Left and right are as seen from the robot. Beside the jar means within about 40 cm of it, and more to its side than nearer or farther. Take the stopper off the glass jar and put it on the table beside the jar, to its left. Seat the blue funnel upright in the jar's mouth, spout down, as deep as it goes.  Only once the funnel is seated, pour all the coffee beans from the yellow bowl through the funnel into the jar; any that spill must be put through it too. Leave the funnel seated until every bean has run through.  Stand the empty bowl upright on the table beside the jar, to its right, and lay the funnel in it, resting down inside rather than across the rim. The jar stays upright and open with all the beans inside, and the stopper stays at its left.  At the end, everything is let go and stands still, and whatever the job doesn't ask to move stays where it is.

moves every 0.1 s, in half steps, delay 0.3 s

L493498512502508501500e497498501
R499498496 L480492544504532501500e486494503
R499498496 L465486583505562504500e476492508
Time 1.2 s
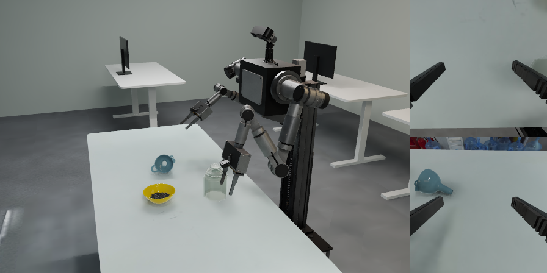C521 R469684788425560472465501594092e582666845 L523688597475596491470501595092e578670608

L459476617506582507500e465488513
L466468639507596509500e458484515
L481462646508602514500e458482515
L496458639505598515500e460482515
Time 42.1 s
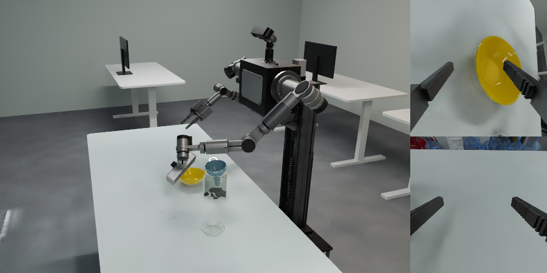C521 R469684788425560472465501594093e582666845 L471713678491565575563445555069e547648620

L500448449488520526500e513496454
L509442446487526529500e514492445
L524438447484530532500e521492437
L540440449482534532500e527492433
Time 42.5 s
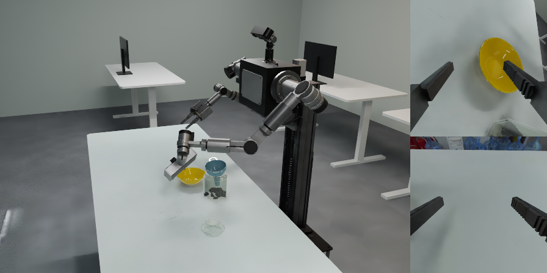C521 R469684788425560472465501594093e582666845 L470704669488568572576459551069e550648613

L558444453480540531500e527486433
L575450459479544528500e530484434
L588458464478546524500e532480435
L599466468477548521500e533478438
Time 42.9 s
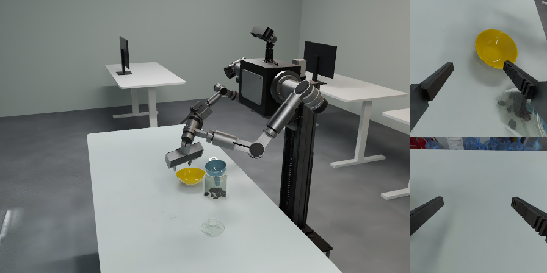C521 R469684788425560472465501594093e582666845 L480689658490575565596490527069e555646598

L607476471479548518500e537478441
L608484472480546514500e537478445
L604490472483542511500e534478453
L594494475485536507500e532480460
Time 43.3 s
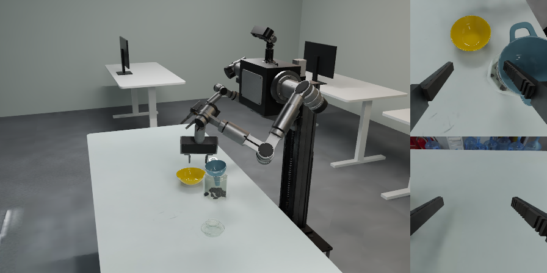C521 R469684788425560472465501594093e582666845 L499682652498583556600506495069e561642586

L580496478488530504500e524482470
L559498483490522503500e518486479
L534498489495512502500e511492487
L512500496e504498495
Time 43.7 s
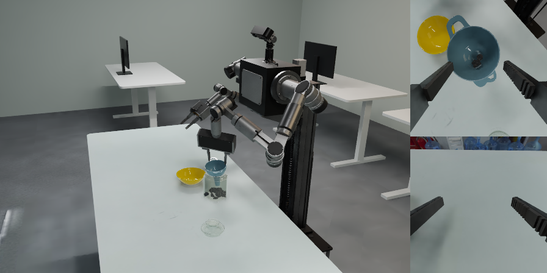C521 R469684788425560472465501594093e582666845 L521680647507589545593510464069e568638577

hold
hold
hold
hold
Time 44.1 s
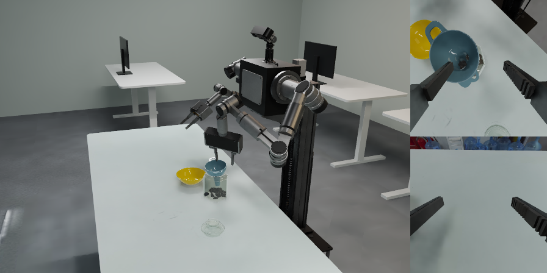C521 R469684788425560472465501594093e582666845 L524680646508590543591510461069e569637575

L501506503499502497489
L502514505499502497489
L502518507499502497484
L504520506499502496488
L502512505499500497494
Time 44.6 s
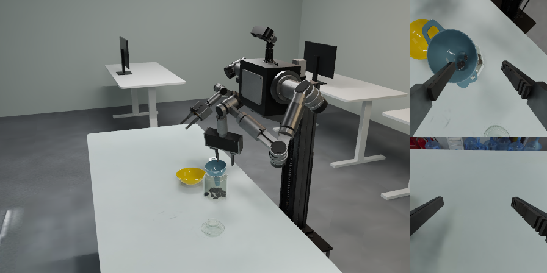C521 R469684788425560472465501594093e582666845 L525681646510590542591509460060e569637576

L502512505498500499491
L502514507500500500492
L502512507
L502512505500500500492
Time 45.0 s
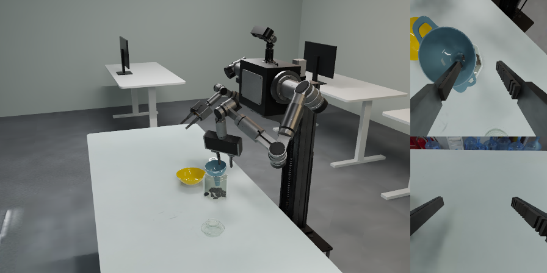C521 R469684788425560472465501594093e582666845 L525685647512590541591507459044e569639577

L502512505500502500492
L501510504
L501510504
L501506504
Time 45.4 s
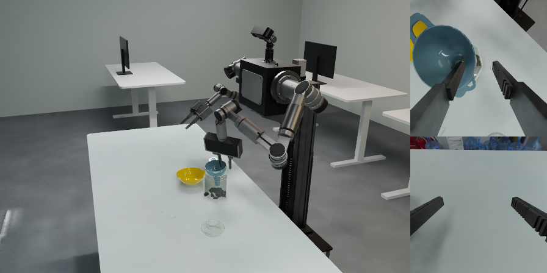C521 R469684788425560472465501594093e582666845 L526687648512590541591507459036e569640578

L501506504500500500488
L501506503500500500488
L501506503500500500495
L501506503e501514509
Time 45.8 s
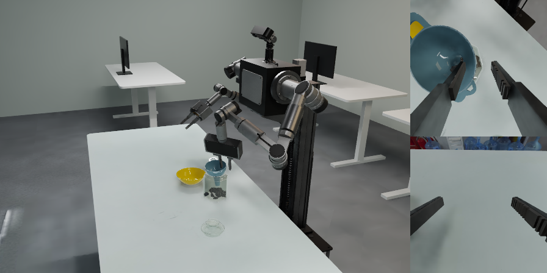C521 R469684788425560472465501594093e582666845 L526689649512590541591507459029e569641578

L501506504e500516511
L501506504
L501504503
hold
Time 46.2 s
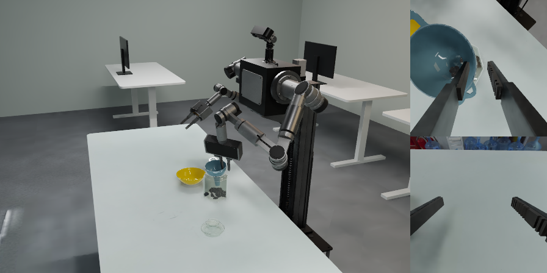C521 R469684788425560472465501594093e582666845 L526690650512590542591507459025e570643579

L500504500
L501506503
L501504503
L501504503
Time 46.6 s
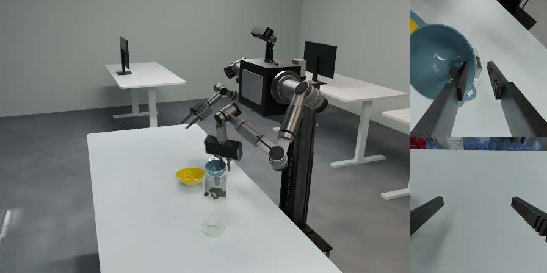C521 R469684788425560472465501594093e582666845 L526691650512590541591507459025e570644580

L501504503
L499504502
L499502502500500500475
L500500500500500500475
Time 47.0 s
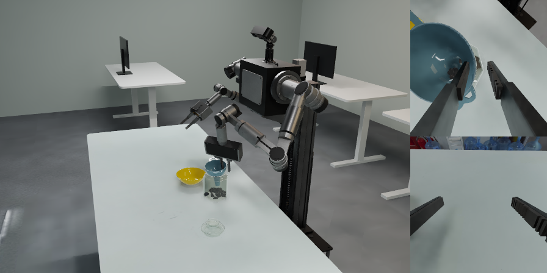C521 R469684788425560472465501594093e582666845 L526692650512590541591507459025e570644580

L500500500500500500486
hold
hold
hold
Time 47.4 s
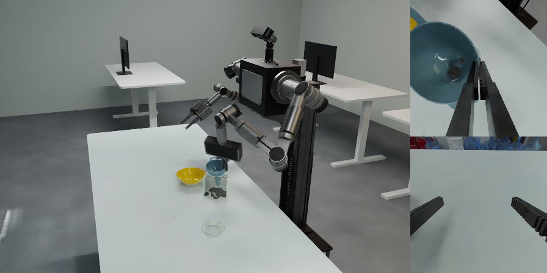C521 R469684788425560472465501594093e582666845 L526692651511590542591507459002e570644580

hold
L500500500497500503499
L500500500493500506499
L501502498491500507499
L499502497488500510499e497516514
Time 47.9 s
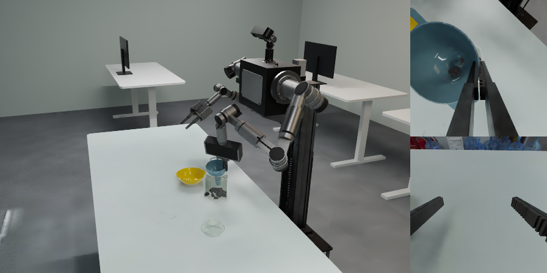C521 R469684788425560472465501594093e582666845 L526692651511591541591508459002e570645580

L498502499488500510499e498520518
L499502502490500511499
L498500499490500511499
L498500499488500510499
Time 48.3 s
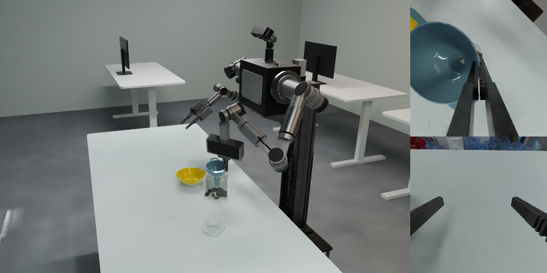C521 R469684788425560472465501594093e582666845 L526692651504594533590511458002e569646582

L500502500488500509499e497524525
L498502499491500507499e500532530
L499500502496500505499
hold
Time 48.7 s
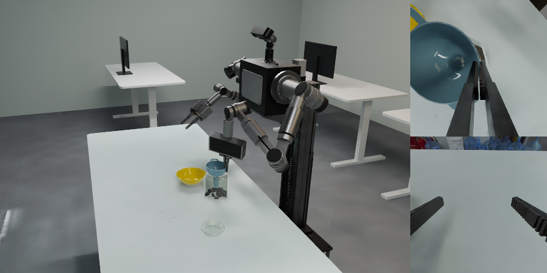C521 R469684788425560472465501594093e582666845 L526692650497597525589514457002e569649585

hold
hold
L500492500
L500484500
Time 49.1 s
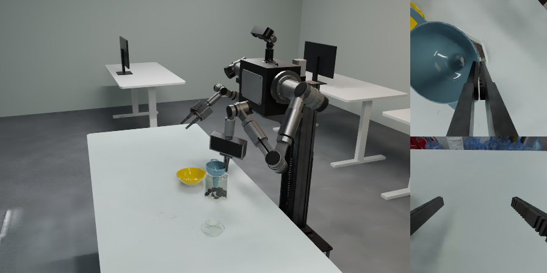C521 R469684788425560472465501594093e582666845 L526693651496597524589514456002e568651587

L500476500
L500474500e488504515
L498474499e487506519
L499474502
L499472502
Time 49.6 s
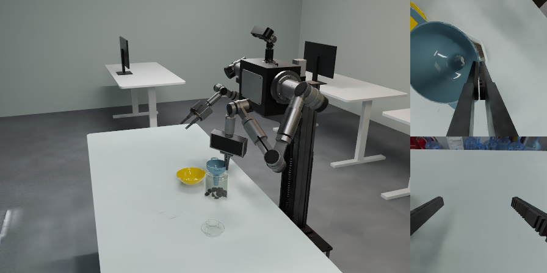C521 R469684788425560472465501594093e582666845 L526689650496597523589514457002e567650587

L497472501
L498474499
L500474500
L499472502
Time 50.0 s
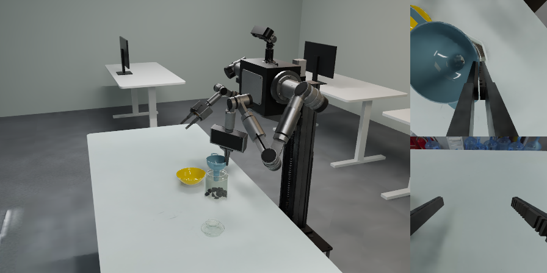C521 R469684788425560472465501594093e582666845 L526682650497597523589514457002e563648589

L497472501
L498474499
L500474500
L500472500
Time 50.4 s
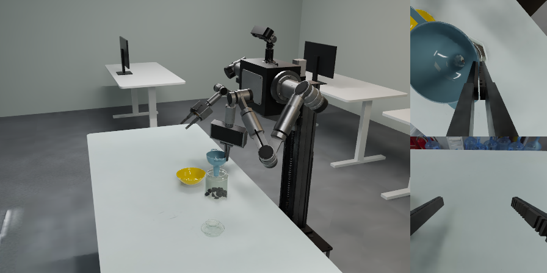C521 R469684788425560472465501594093e582666845 L526677650497597523589514457002e561645589

L497472501
L497476501
L500480500
L500488500
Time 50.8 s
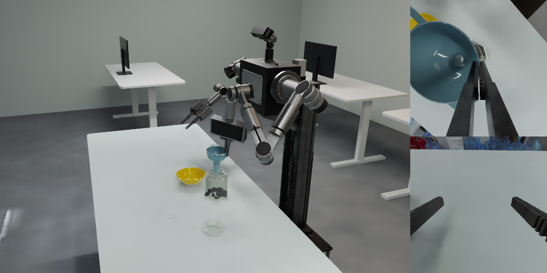C521 R469684788425560472465501594093e582666845 L526672650496597523589514457002e558642590

hold
hold
hold
hold
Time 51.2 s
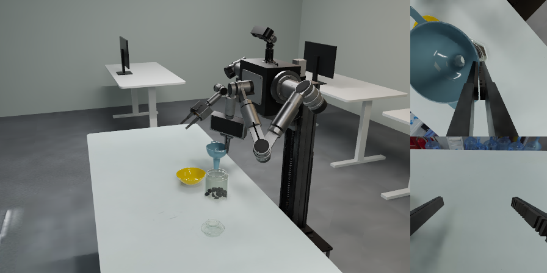C521 R469684788425560472465501594093e582666845 L526669650496597523589514456002e556640590

L493500508504494499499e501504504
L473502528515480495499e497518520
L447502553526464488499e494532540
L427504571537450481499e491544559
L415508582544438473499e496554575
L411516585547432464499e500556587
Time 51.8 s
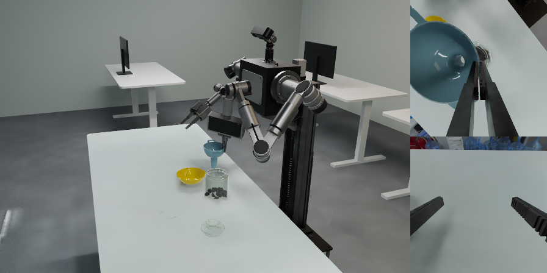C521 R469684788425560472465501594093e582666845 L517669658496593536597512478002e556646597

L414528584549430454499e504554595
L424542581547432447499e509550597
L440552578544438444499e514542597
L457558571540446444499e516534589
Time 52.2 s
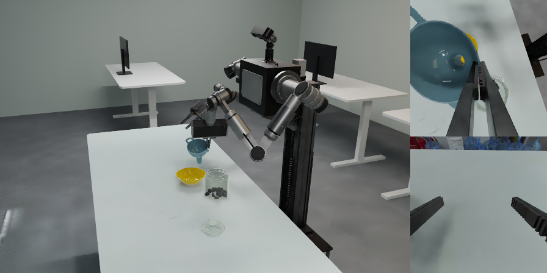C521 R469684788425560472465501594093e582666845 L498674676495576565593480530002e556656614

L474556565534458448499e517524576
L489546553523472460498e513514558
L497528533513484477498e508508535
L500510513505494491498e503504514
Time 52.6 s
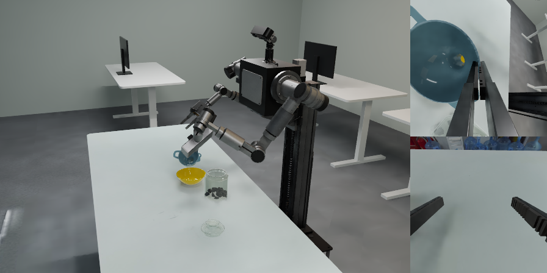C521 R469684788425560472465501594093e582666845 L490685689494559580564440549002e558662629

hold
hold
hold
hold
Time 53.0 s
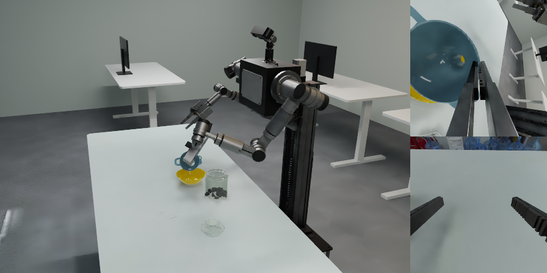C521 R469684788425560472465501594093e582666845 L490689693495555583553431549002e560664636

L501508498
L501516498
L500520500500502500498
L500524500
L500524500
L500524500498502499498
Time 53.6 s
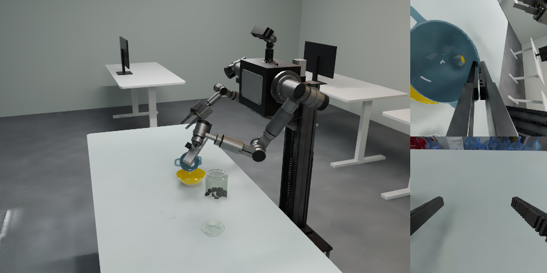C521 R469684788425560472465501594093e582666845 L489692693496555584553431548002e560664636

L501524498
L499524497
L500522500
L500520500
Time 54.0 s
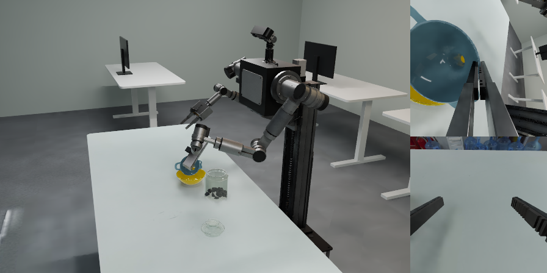C521 R469684788425560472465501594093e582666845 L490696693497555583553430548002e561664635

L500514500
L500510500
L500506500500500500518
L500502500500500500518
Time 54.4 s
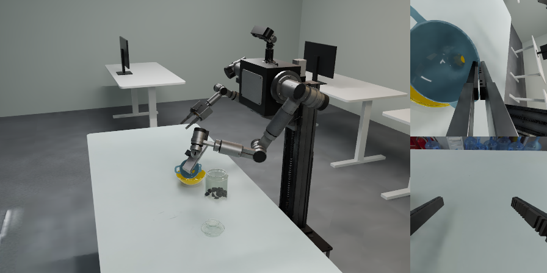C521 R469684788425560472465501594093e582666845 L489700693497555583553431548002e561665635

L500500500500500500511
hold
hold
hold
